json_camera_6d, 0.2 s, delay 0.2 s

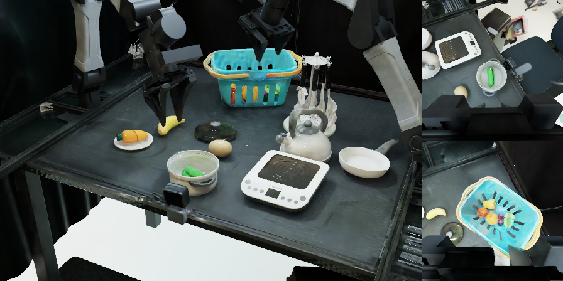R 158 -235 1388, -25 60 76, 76 -36 54, 70. L -92 -48 1150, 32 95 0, -81 27 -52, 38. Camera 656, -1 -87 -49
{"right": {"position": [0.158, -0.235, 1.388], "rotation": [-0.594, -0.715, 0.370, 0.764, -0.357, 0.537], "gripper": 0.070}, "left": {"position": [-0.092, -0.048, 1.150], "rotation": [0.488, -0.165, -0.857, -0.813, 0.271, -0.516], "gripper": 0.038}}

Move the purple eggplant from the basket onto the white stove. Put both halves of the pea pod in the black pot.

{"right": {"position": [0.157, -0.222, 1.359], "rotation": [-0.642, -0.675, 0.363, 0.721, -0.370, 0.586], "gripper": 0.070}, "left": {"position": [-0.122, -0.081, 1.195], "rotation": [0.578, -0.054, -0.814, -0.767, 0.306, -0.565], "gripper": 0.038}}
